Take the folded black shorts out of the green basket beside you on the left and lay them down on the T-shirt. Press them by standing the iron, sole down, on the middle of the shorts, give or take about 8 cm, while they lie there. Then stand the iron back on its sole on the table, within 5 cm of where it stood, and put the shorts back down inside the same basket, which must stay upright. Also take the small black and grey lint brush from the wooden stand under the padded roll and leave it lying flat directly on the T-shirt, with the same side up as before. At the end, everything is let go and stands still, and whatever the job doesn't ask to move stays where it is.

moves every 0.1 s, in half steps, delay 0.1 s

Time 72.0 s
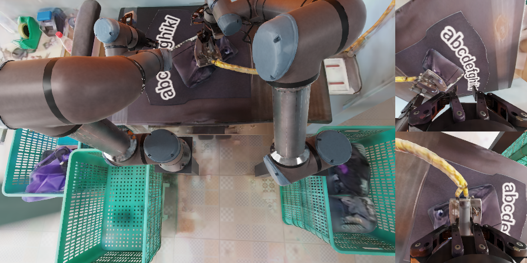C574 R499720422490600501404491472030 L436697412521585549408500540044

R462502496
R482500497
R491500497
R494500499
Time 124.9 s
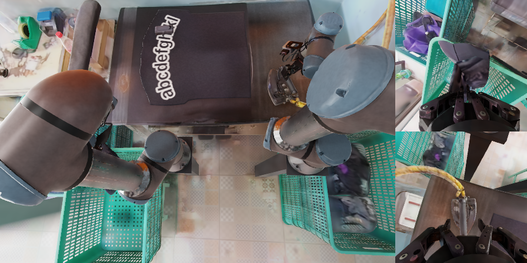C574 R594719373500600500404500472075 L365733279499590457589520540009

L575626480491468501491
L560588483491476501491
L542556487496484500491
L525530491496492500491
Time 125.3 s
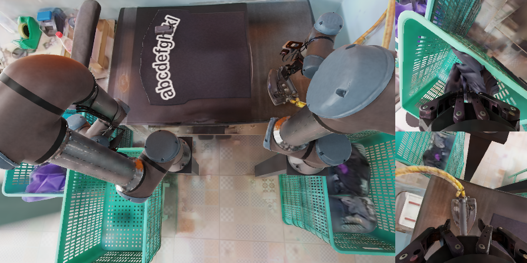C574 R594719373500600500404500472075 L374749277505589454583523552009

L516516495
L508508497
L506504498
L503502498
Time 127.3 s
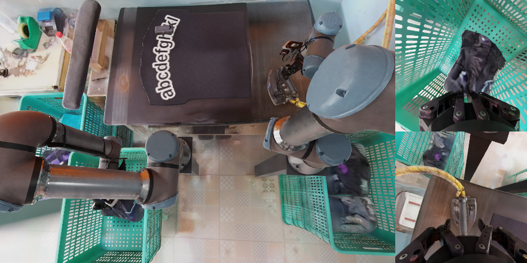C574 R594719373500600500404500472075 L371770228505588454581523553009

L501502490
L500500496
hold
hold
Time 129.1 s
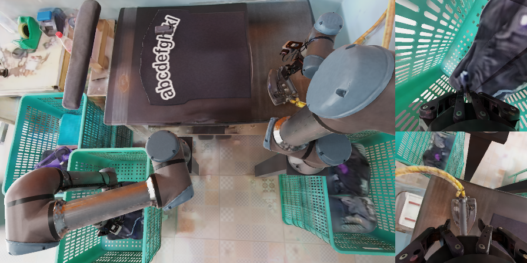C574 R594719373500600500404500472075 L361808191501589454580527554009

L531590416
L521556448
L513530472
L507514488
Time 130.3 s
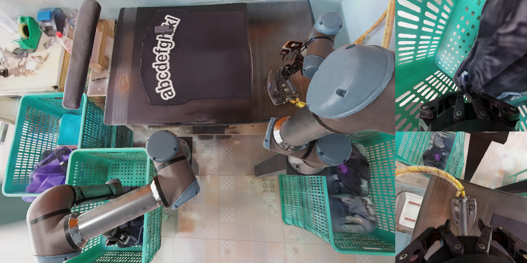C574 R594719373500600500404500472075 L366822178500588453579528554009

L497498502
L497496499
L497496499
L498504497
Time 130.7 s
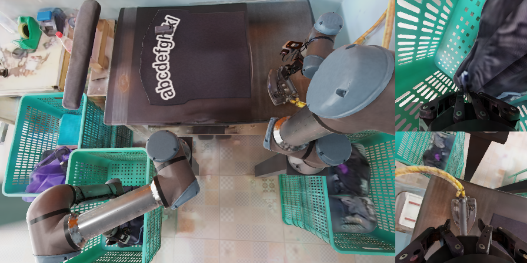C574 R594719373500600500404500472075 L366821178500588453579528554009

L498510494
L500516493
L502522492
L505528492500500500535
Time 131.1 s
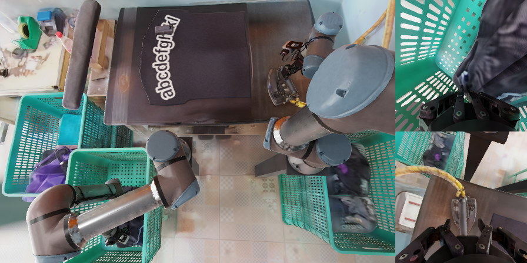C574 R594719373500600500404500472075 L365822178500588453579529554009

L506528491500500500535
L505524492500500500535
L504516495500500500535
L505512497500500500527
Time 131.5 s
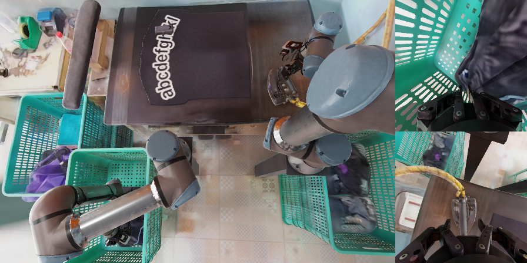C574 R594719373500600500404500472075 L365824177500588453579529554024

L504508500500500500512
L505496504
L505484511
L505474516
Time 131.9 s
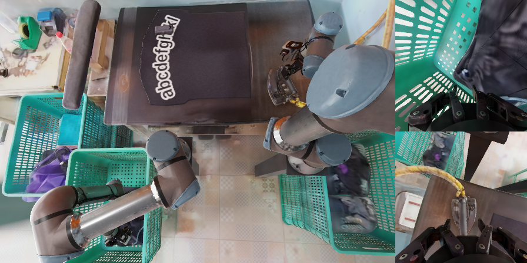C574 R594719373500600500404500472075 L365825177500588453579529554044

L501470516
L499464517
L500462519
L499460520
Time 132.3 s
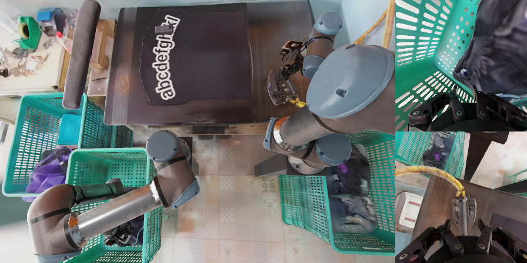C574 R594719373500600500404500472075 L366822179500588453579529554044

L499464517
L499474513
L498482508
L498490504
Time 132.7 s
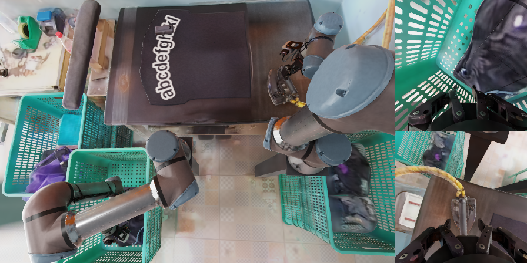C574 R594719373500600500404500472075 L366818181500588453579529554044

L498494501
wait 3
L495492503
L482474509502502499500
L464444518505504497500
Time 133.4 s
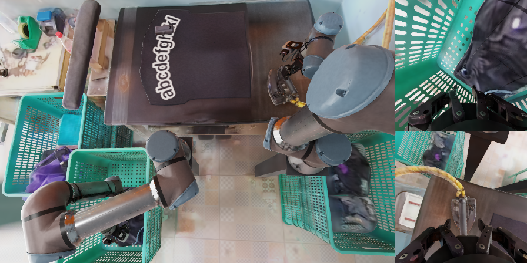C574 R594719373500600500404500472075 L365816181500588453579529554044

L445406533508508495500
L429368548511512495500
L422330567515514493500
L425300586515516490500
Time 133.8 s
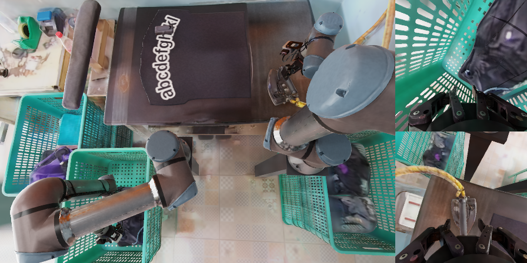C574 R594719373500600500404500472075 L359806184500589455581526552044

L437274605517518489500
L456322587513514491500
L477312601515516490500
L499306613514516489500
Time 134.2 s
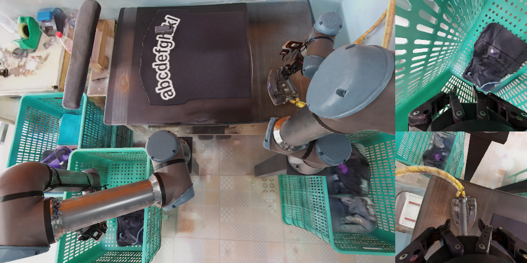C574 R594719373500600500404500472075 L351782195500592461585520548044

L521290629516518487500
L545282640516518485500
L545332611514514489500
L564344611513514487500
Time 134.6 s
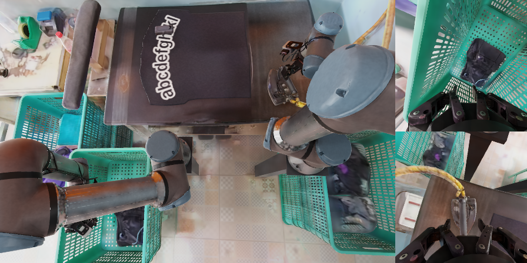C574 R594719373500600500404500472075 L351758209502594467589513543044

L580358606513514487500
L597364606513514487500
L605374601511514488500
L605394589511512488500
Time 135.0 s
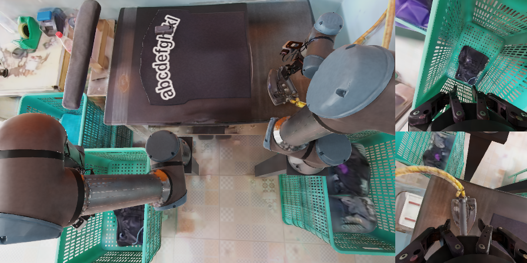C574 R594719373500600500404500472075 L360739222505596472592506538044

L593418574508510490500
L571444552506508491500
L548466534504504495500
L529482519
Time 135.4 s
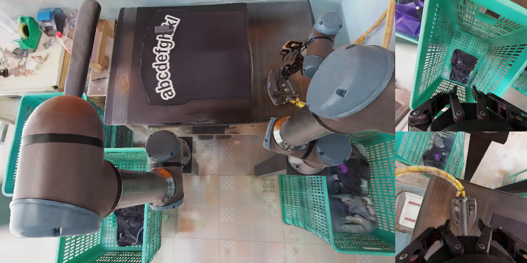C574 R594719373500600500404500472075 L371728231508596475594501534044

L515492509
L508498505
L504500502
hold
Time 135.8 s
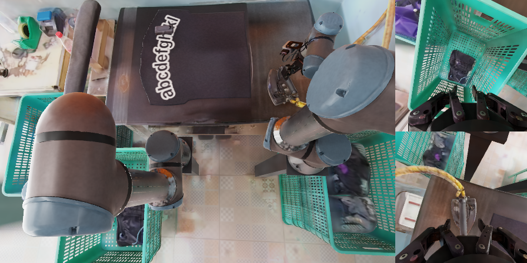C574 R594719373500600500404500472075 L373727233508597475594500534044

hold
hold
hold
hold
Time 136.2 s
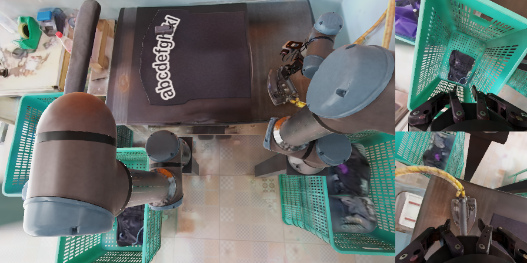C574 R594719373500600500404500472075 L374727233509597476594500534044

hold
hold
hold
hold
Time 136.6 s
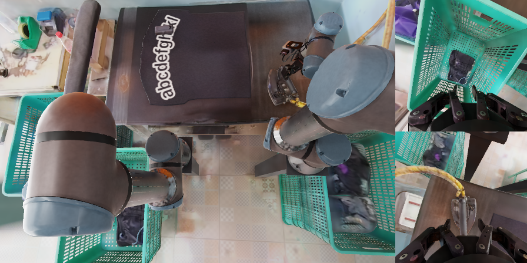C574 R594719373500600500404500472075 L374727233509597476594500534044

hold
hold
hold
hold
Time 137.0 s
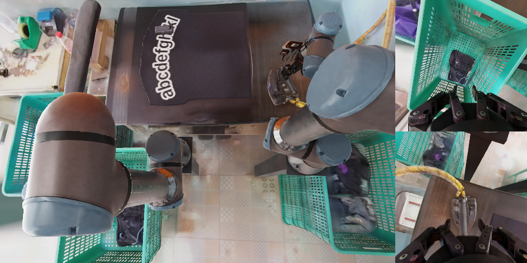C574 R594719373500600500404500472075 L373727233509597476594500534044

done
